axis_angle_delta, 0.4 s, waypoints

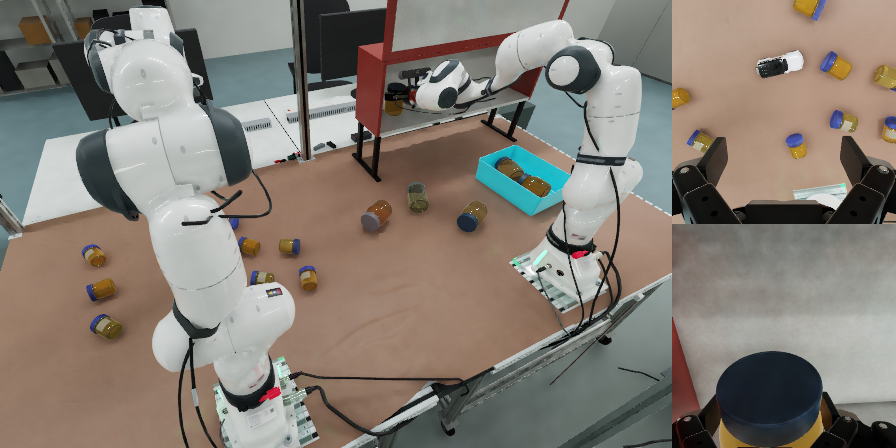R 794 -341 342, 95 -5 -32, -5 -100 -1, 85. L 540 516 419, -5 7 -100, -24 -97 -6, 88. Camera -399 491 950, 66 -31 -69, -42 -91 1

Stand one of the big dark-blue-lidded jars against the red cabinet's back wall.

right position: 4.3 0.5 -3.5; rotation: 0.08 0.99 0.08 1.5; gripper: 4.5
